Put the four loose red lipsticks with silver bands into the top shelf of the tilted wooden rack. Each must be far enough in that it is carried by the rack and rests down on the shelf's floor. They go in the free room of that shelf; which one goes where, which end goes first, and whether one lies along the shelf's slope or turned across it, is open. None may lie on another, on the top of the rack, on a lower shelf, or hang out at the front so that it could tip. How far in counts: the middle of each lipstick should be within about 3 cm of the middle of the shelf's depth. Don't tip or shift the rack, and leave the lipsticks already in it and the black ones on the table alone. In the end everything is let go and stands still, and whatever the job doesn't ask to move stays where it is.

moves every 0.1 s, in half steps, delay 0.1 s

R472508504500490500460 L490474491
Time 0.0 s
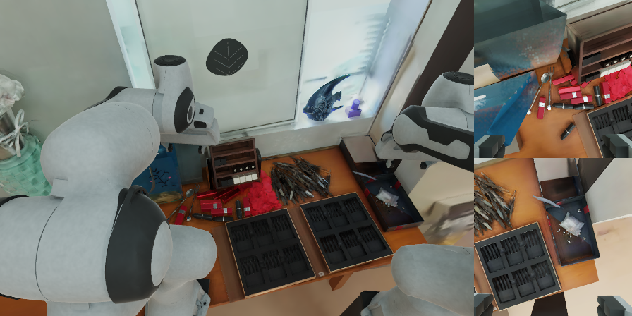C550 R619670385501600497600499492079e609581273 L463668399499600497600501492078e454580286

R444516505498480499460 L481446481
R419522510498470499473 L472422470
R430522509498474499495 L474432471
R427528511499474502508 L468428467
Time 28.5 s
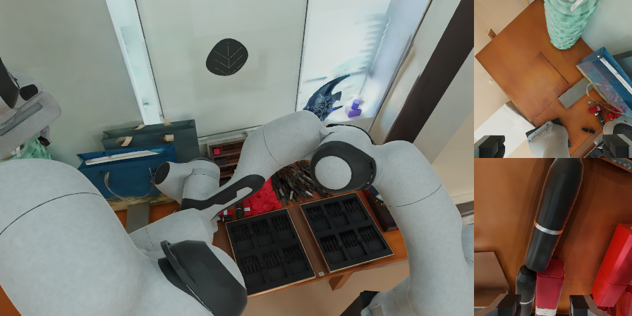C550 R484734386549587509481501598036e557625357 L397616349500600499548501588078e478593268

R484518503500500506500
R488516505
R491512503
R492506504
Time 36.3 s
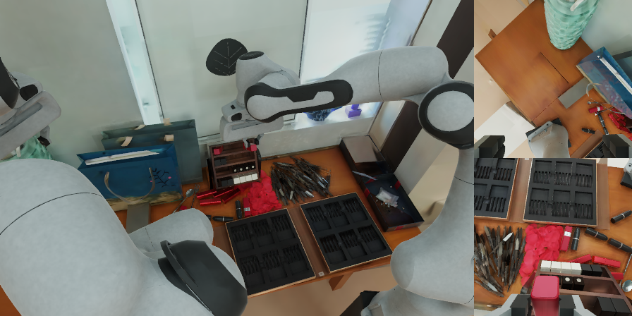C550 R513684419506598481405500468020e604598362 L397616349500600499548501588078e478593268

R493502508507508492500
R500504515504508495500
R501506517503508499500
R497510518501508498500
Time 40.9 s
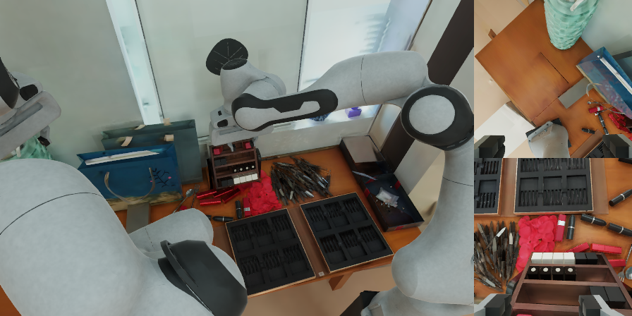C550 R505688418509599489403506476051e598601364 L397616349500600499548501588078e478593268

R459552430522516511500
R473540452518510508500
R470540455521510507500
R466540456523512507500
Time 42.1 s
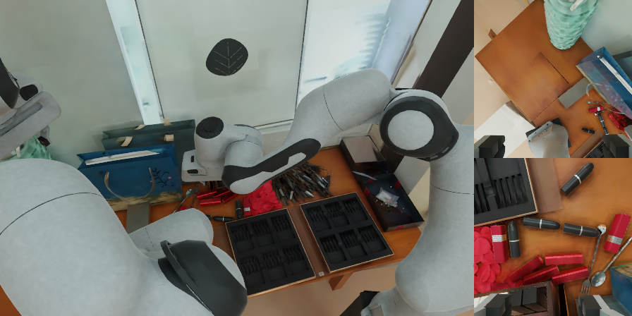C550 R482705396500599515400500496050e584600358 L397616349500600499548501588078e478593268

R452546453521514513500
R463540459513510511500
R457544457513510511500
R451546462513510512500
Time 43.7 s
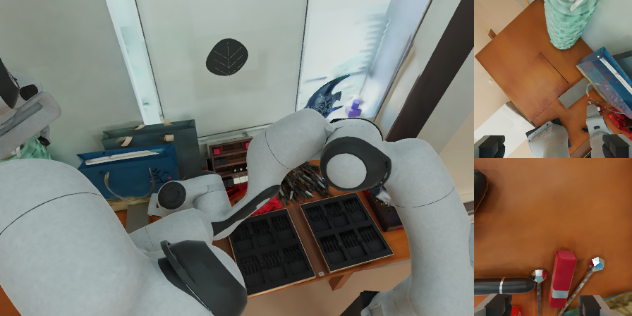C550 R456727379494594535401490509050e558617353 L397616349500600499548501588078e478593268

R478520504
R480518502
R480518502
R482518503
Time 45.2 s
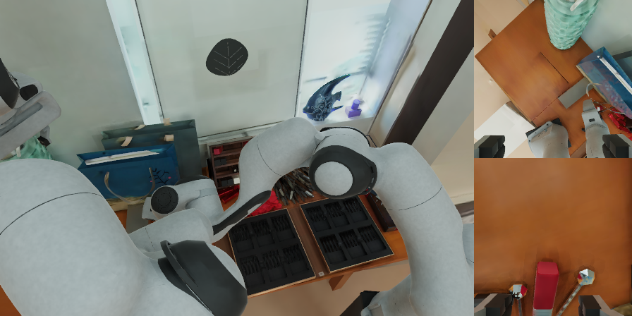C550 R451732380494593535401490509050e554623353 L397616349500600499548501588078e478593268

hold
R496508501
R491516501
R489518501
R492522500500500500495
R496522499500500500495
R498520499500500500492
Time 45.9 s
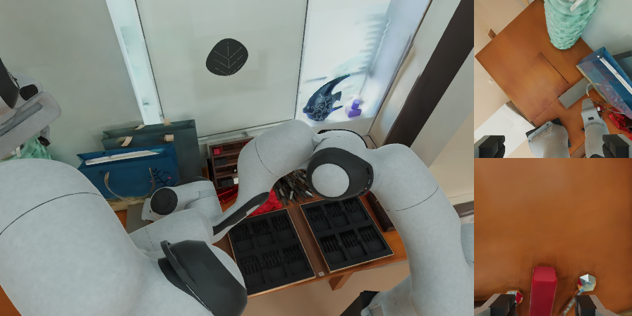C550 R450734380494594535401490509043e553625353 L397616349500600499548501588078e478593268

R501518498499500502494
R501516498
R499510497499500502505
R497504497
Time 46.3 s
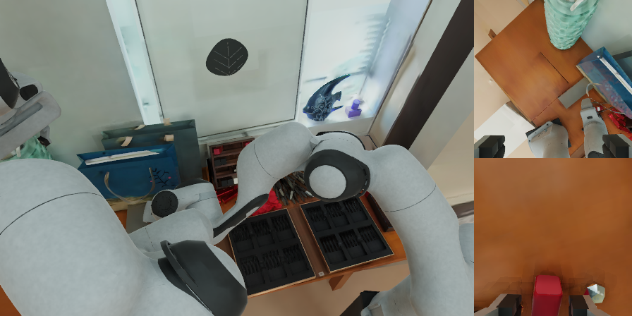C550 R451737380495594535401492509036e553626353 L397616349500600499548501588078e478593268

R494500498
R494500498
R494500498
R496500499
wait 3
R498500499499500504495
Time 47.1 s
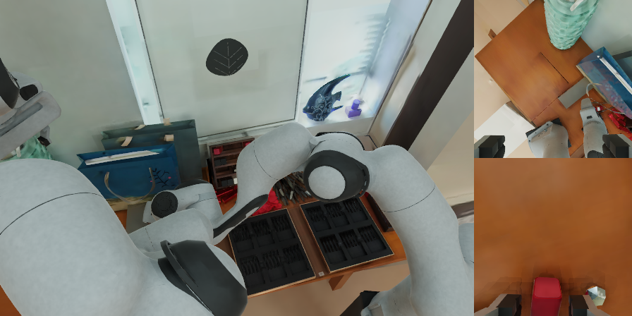C550 R450737380495594535401491509036e553627353 L397616349500600499548501588078e478593268

R498500499499500502495
R501500498499500502491
R501500498500500500491
R501500498500500500491
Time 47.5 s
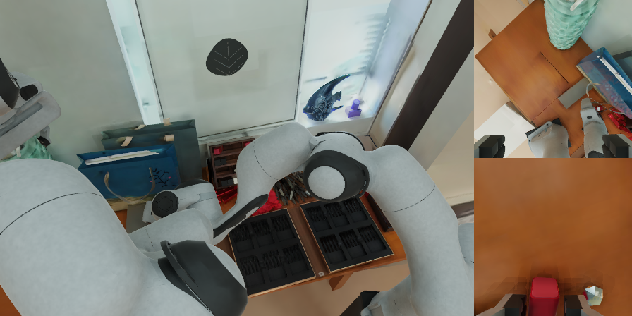C550 R450737380494594535401490509025e553627353 L397616349500600499548501588078e478593268

R503500499500500500491
R503500499500500500495
R503500499500500500495
R510474501500500500495
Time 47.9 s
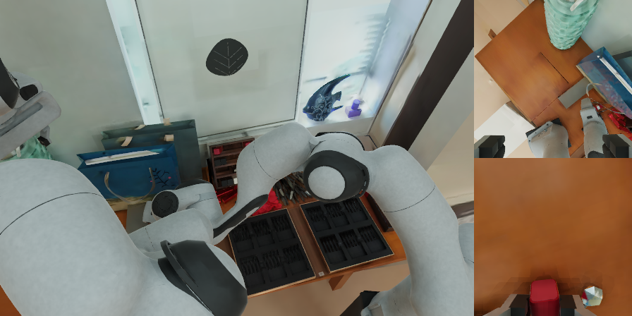C550 R450737379494594535401490509021e553627353 L397616349500600499548501588078e478593268

R518448502500500500506
R549420505
R583396509
R615384513494498498500
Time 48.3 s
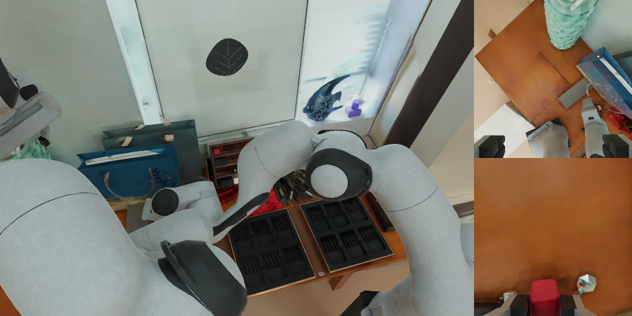C550 R451731381492593536401488509021e556621353 L397616349500600499548501588078e478593268

R637382518489496496500
R615412509489494494500
R614416517477488493500
R610416522467480492500
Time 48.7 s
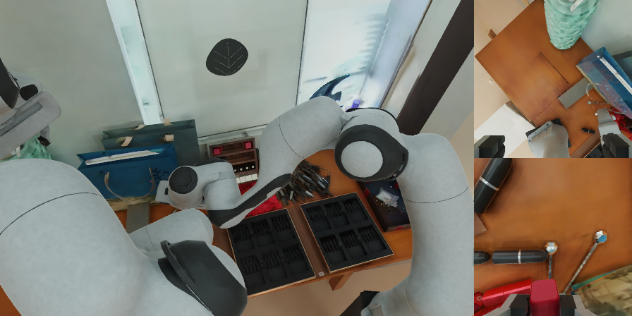C550 R463718386492594533401488509021e567609355 L397616349500600499548501588078e478593268

R613408533457476491500
R618398545454472494500
R621398549454470494500
R622400545452470491500
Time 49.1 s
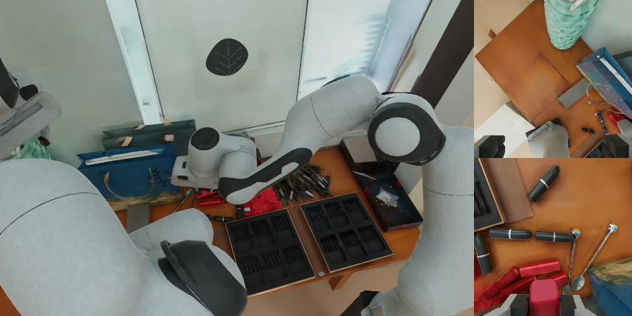C550 R478704396490599511400490501021e583601358 L397616349500600499548501588078e478593268

R618402537451468489500
R612402531451466491500
R604400530450466493500e568484503
R596396534447466494500e554496509
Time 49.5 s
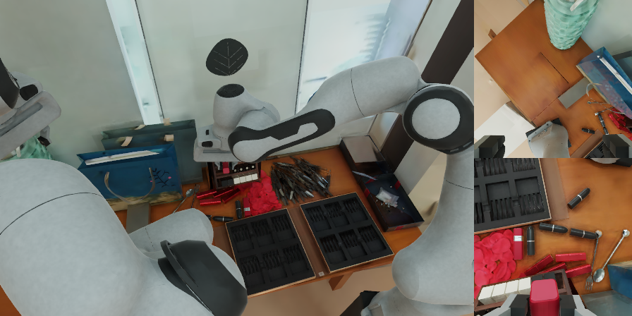C550 R493692404494599491400494493021e596598360 L397616349500600499548501588078e478593268

R566428529459472498500
R535458522468480501500
R510484509477484501500
R500500500479486502500
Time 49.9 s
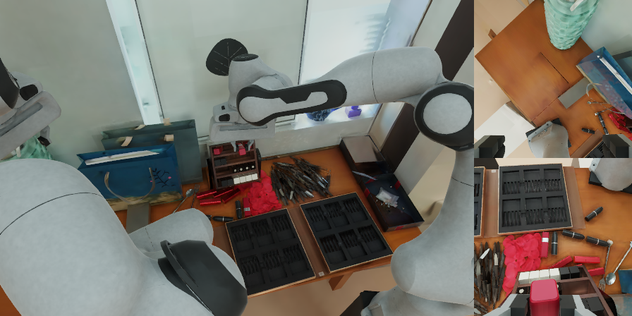C550 R504682413498597476401494485021e602598362 L397616349500600499548501588078e478593268

R496504499483488501500
R497504501485488502500
R497502501485488500500
R499498502487488500500
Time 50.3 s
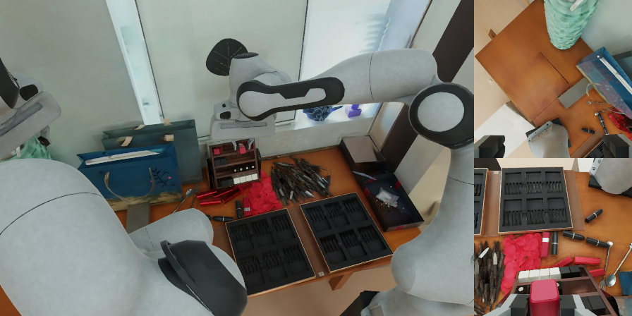C550 R504684415498596472402493484021e601601365 L397616349500600499548501588078e478593268

R499498504487488500500
R500496500490488499500
R499494496490490499500
R499494489492490500500
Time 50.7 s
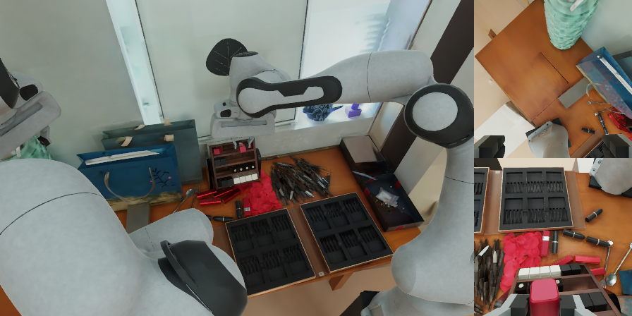C550 R504685417497595470402492484021e601603366 L397616349500600499548501588078e478593268

R500492487492490500500
R500492487492490498500
R500492487492490498500
R499492489494492500500
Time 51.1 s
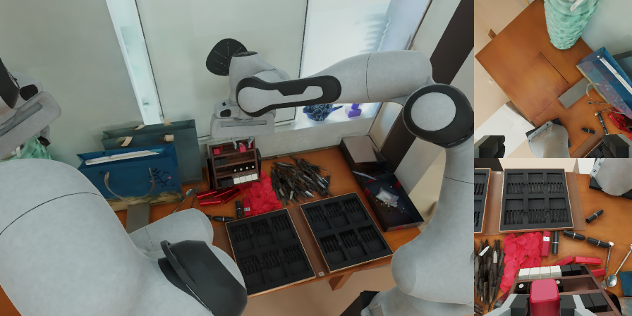C550 R504684417499595469402493482021e600603367 L397616349500600499548501588078e478593268

R498494493496494501500
R499496496
R501498496
R499498496
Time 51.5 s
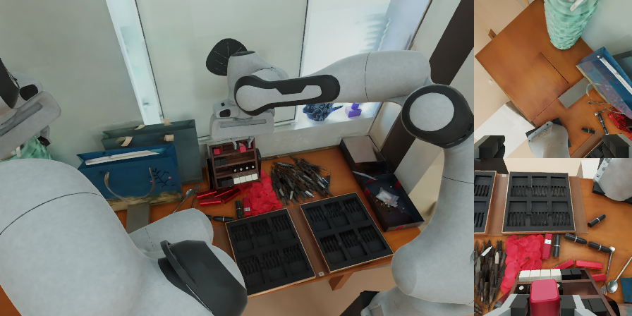C550 R504684416500595468402493479021e600604367 L397616349500600499548501588078e478593268

R499498496
hold
hold
hold
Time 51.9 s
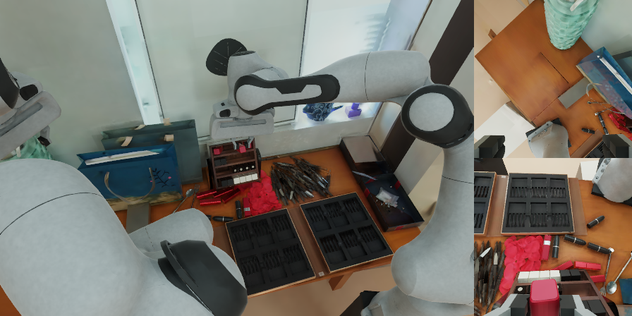C550 R504684416500594467402492479021e600604367 L397616349500600499548501588078e478593268

R501502504499502504500
R501506509498502506500
R502512513498502508500
R500512515498502508500
R497514516500502508500
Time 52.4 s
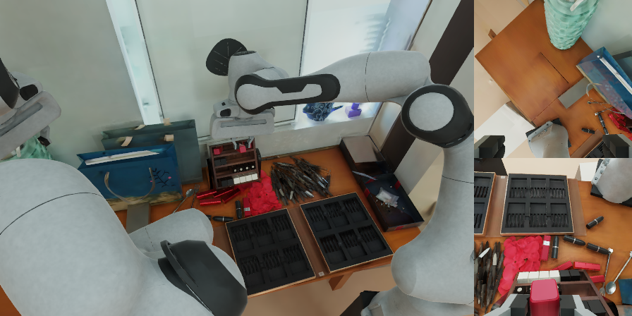C550 R504684416499594466403491479021e600604367 L397616349500600499548501588078e478593268

R494514519500502506500
R491516520503502505500
R491516522
R491518522
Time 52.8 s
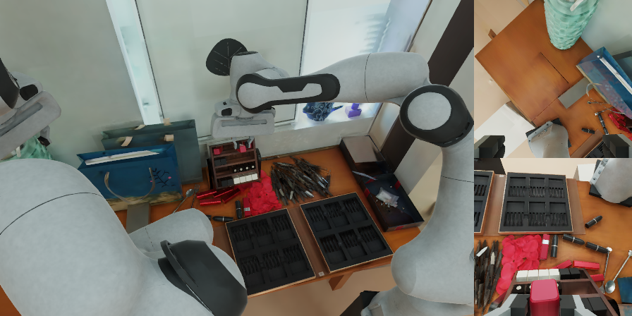C550 R504685418497593464403489480021e601606369 L397616349500600499548501588078e478593268

R493520523
R492522525
R494522527
R491522529506500500500
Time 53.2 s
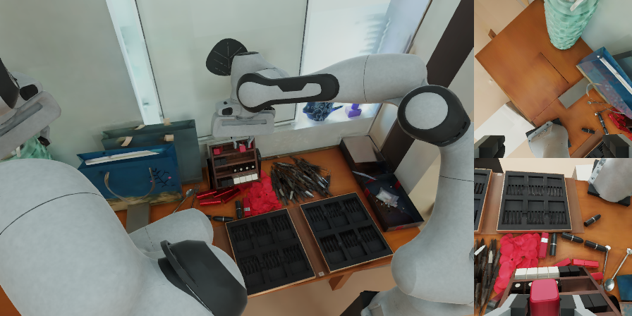C550 R504687419495593463403488481021e600608370 L397616349500600499548501588078e478593268

R493522529506498500500
R492524531506498500500
R493524529507498498500
R495524530507498498500
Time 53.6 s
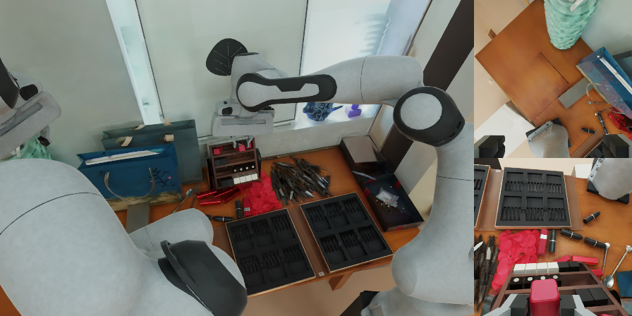C550 R504689421494593462403487481021e600610371 L397616349500600499548501588078e478593268

R497522529507498498500
R499522529507498498500
R499520529508498496500
R499520529508498496500
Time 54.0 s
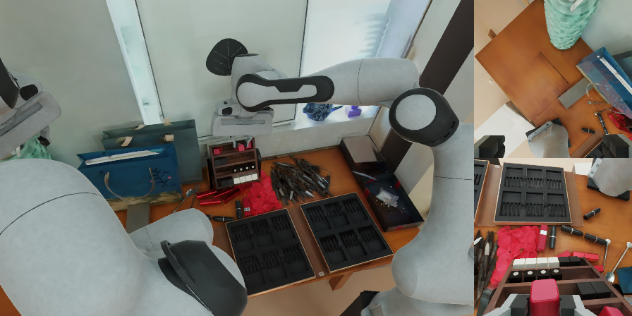C550 R503691424494592462403486481021e599612373 L397616349500600499548501588078e478593268

R500520527508498496500
R500520527508498496500
R501518523508498496500
R500514519508498496500
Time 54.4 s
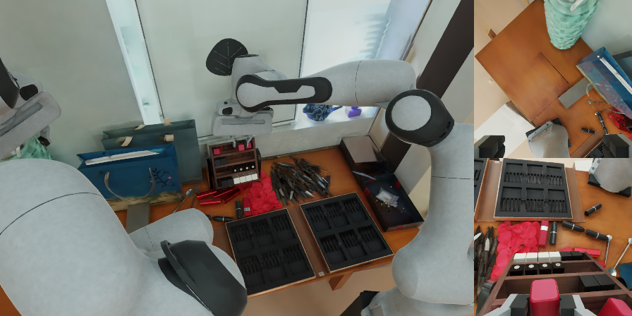C550 R503693426494593463403486482021e598614374 L397616349500600499548501588078e478593268

R502510515508498496500
R500508513508498496500
R500506513508498496500
R499504510506498495500
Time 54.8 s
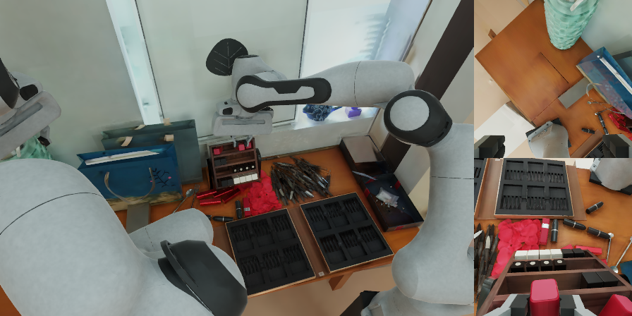C550 R504694427494593463403487481021e598614374 L397616349500600499548501588078e478593268

R498504508
R499502504
hold
hold
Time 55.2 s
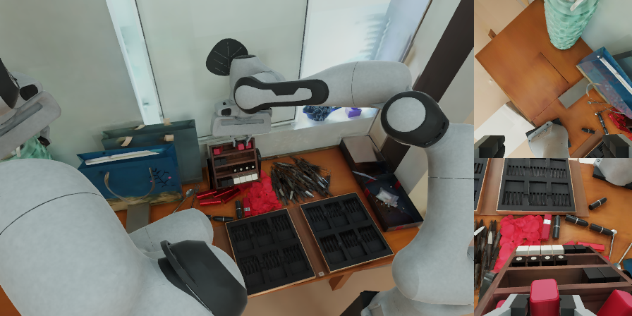C550 R503694428496594466403488480021e596615374 L397616349500600499548501588078e478593268

hold
hold
hold
hold
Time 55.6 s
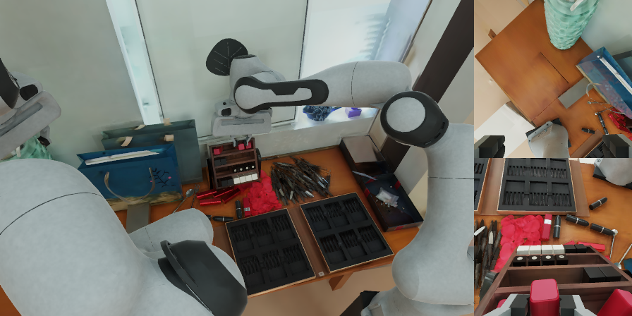C550 R503694428496594466403489480021e596615374 L397616349500600499548501588078e478593268

R501500498499500502514
R501500498499500502509
R501500498499500502505
hold
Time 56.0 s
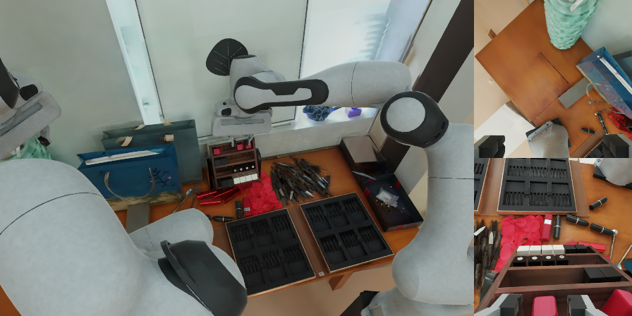C550 R503694428496594465403489480027e596615374 L397616349500600499548501588078e478593268

hold
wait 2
R510474468
R518448435
R524458409511504504507
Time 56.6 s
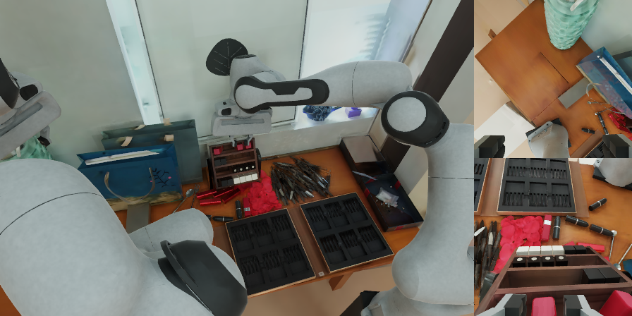C550 R503693427496593465403488480028e598614373 L397616349500600499548501588078e478593268

R531476394524510503507
R533496408525512501500
R538530411530514499500
R538554418535518503500
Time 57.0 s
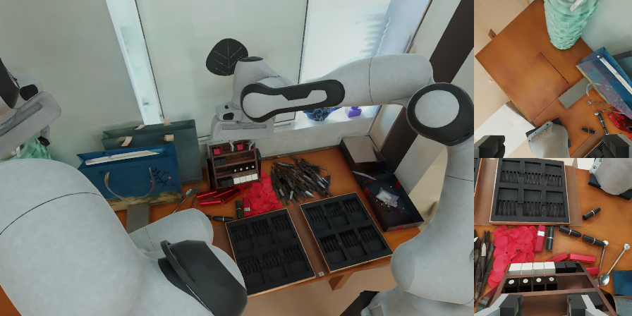C550 R503689416491596472403484479034e604604368 L397616349500600499548501588078e478593268

R534552437531516501500
R537558434535516503500
R537560436539518504500
R533548449535516503500
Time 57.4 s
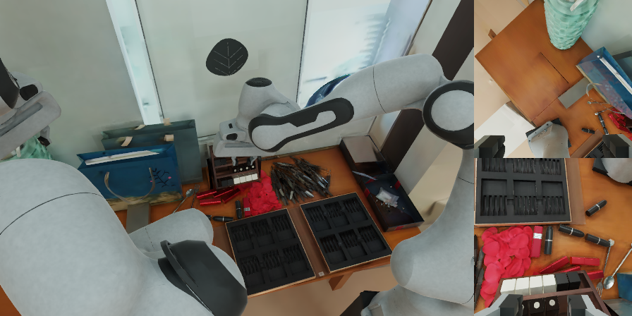C550 R504697406484598488403482483034e606596360 L397616349500600499548501588078e478593268

R536554446537516501500
R536558446541518502500
R530546457535516503500
R529548448534516504500
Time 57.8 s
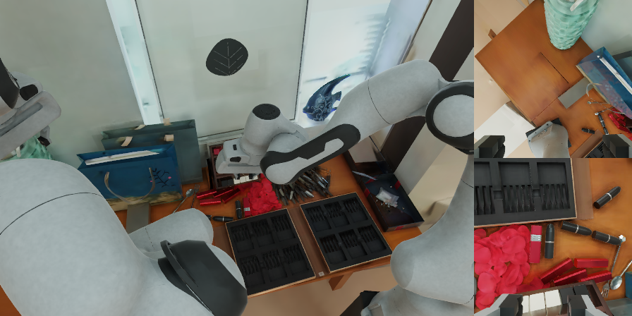C550 R506706399482598505403482486034e602592355 L397616349500600499548501588078e478593268

R527546448540518506500
R526534458534516506500
R522532457529516507500
R518516470523514507500
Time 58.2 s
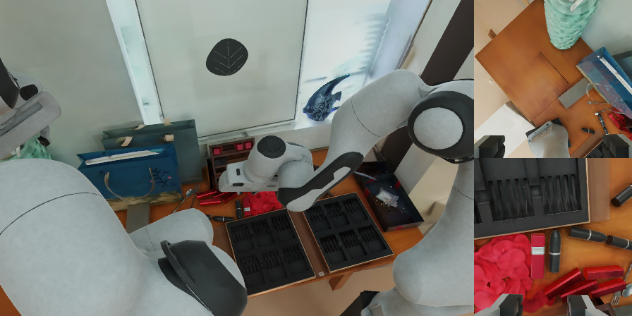C550 R508715391481596521402483487034e594590350 L397616349500600499548501588078e478593268

R517518474522514509500
R514510481516512509500
R512512481516512509500
R506518494512510508500
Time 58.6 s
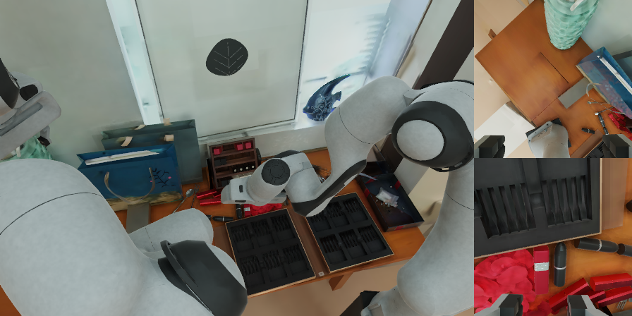C550 R510720387480593530402483489034e588590348 L397616349500600499548501588078e478593268

R500524500508508509500
R497528510505506506500
R494532513503506505500
R494532513501506503500
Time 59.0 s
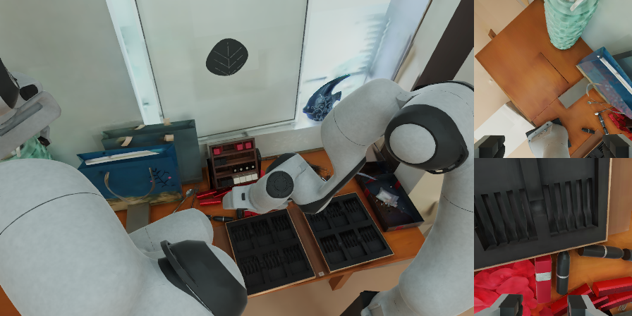C550 R511723385478591534403481489034e586591348 L397616349500600499548501588078e478593268

R494528513501506503500
R494526513501506503500
R496522513501506503500
R496522513502506501500
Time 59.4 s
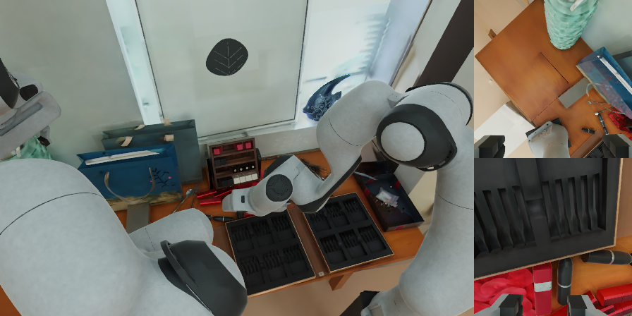C550 R510728386477591534403480489034e584594351 L397616349500600499548501588078e478593268

R496520511502506501500
R496514511504506501500
R499508510504506501500
R499502510504506501500
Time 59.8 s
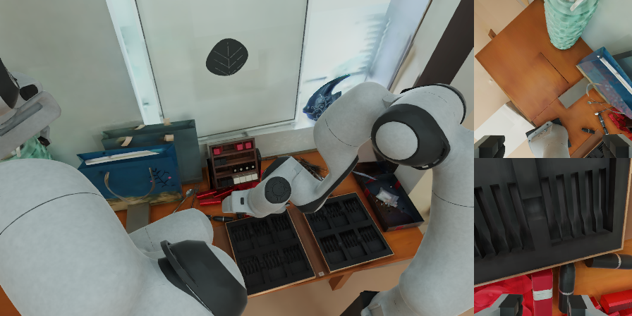C550 R510730386478591534403480490034e583596353 L397616349500600499548501588078e478593268

R499500510
R499500510
R500500508
R500500508
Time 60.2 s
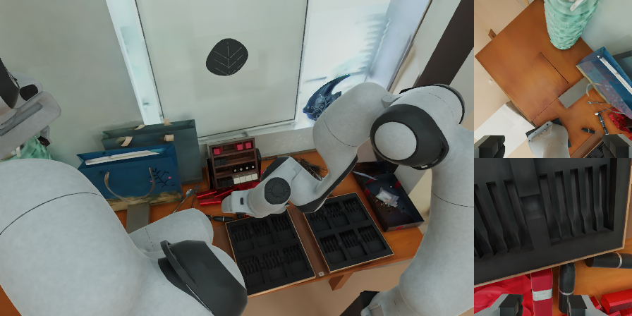C550 R509730386478591535403480491034e583596353 L397616349500600499548501588078e478593268

R501500504
hold
hold
hold
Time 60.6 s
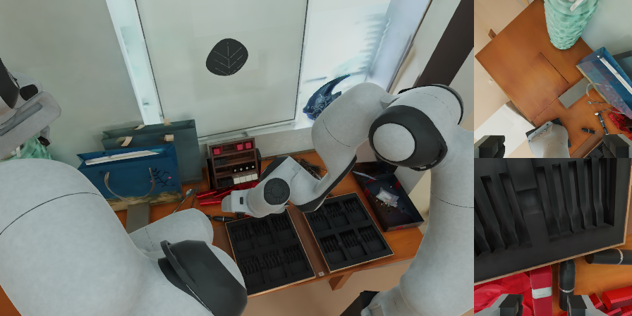C550 R509730387478591536402480492034e582596353 L397616349500600499548501588078e478593268

hold
R499510504
R496518507
R495522509
R496528505
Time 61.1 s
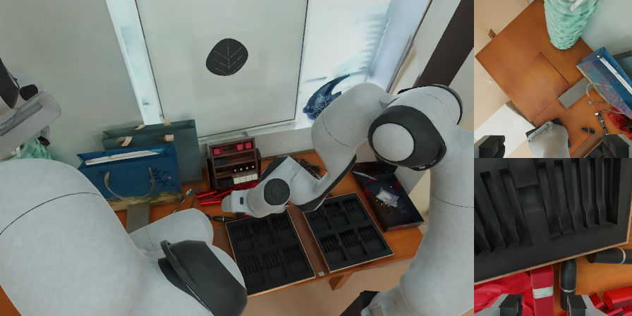C550 R509731388478590537402480492034e582597353 L397616349500600499548501588078e478593268

R497528501
R498526499
R501526498
R501524498
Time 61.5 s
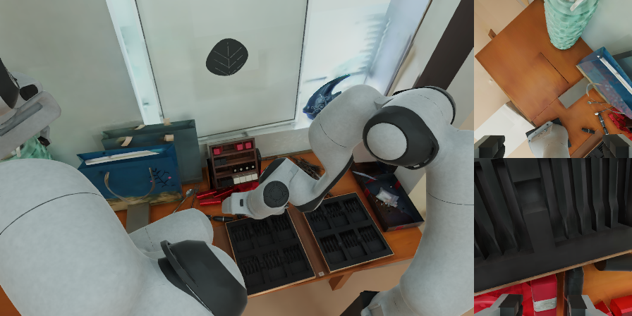C550 R510734388478591537402480492034e581599355 L397616349500600499548501588078e478593268

R501520498
R498514499
R496508501
R496504501
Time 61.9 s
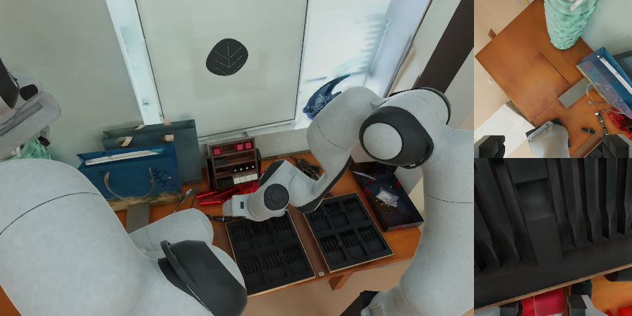C550 R510737388479591537402480492034e580601357 L397616349500600499548501588078e478593268

hold
hold
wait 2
R499502497497500501495
R501500498497500501495
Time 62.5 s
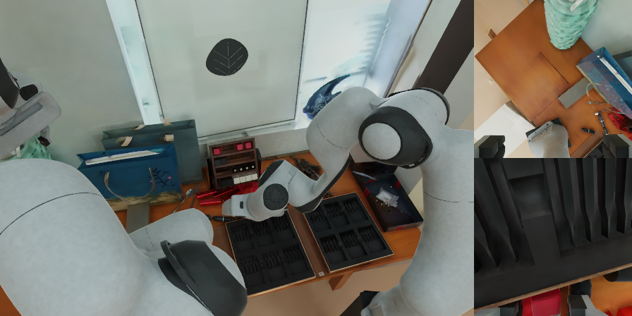C550 R510737388478591537402480492033e580601357 L397616349500600499548501588078e478593268

R503500499497500501491
R503502499497500501491
R503502499498500499491
R503502499498498499491
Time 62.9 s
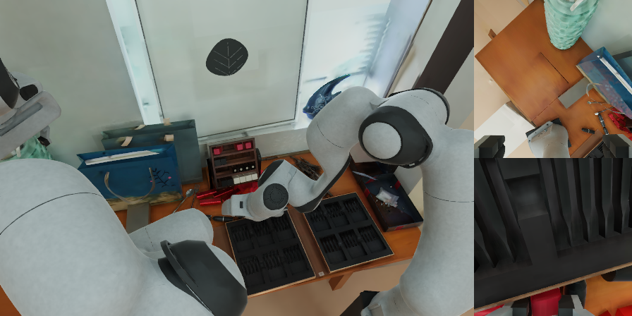C550 R509737388478591536402479492019e581601357 L397616349500600499548501588078e478593268

R503502499498498499495
R503502499498498499495
R503474499498498499495
R503448497498498499506
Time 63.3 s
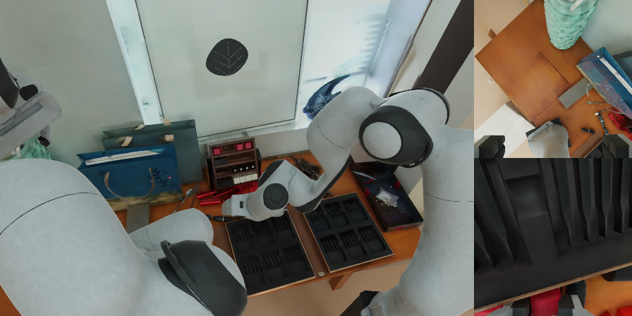C550 R509737388478591536402479492019e581601357 L397616349500600499548501588078e478593268

R500406492
R500368485
R500362492494496498500
R508376496492494498500
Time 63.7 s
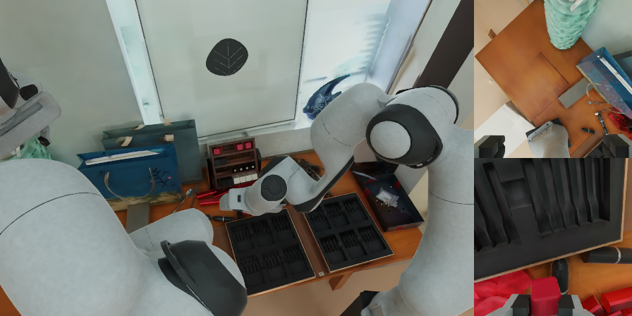C550 R506726388477592533403479493019e584596353 L397616349500600499548501588078e478593268

R511392506487492496500
R515416507485492495500
R512422516479490493500
R513436512481490494500
